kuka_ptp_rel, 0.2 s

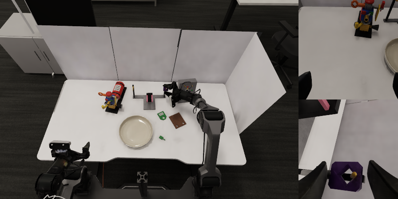R joints 4 128 -83 -78 -48 -30, 531 -119 128, 55 76 -34, 34 18 93, 50. L joints -5 0 -28 0 64 -2, 108 303 238, 82 -2 -57, 0 -100 4, 100. Camera -153 -35 1028, 55 2 -83, 5 -100 1

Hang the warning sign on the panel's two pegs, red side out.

R: PTP_REL {A1 -0.24, A2 -0.15, A3 0.26, A4 -0.08, A5 -0.19, A6 -0.12}
R: GRIP(49.9)
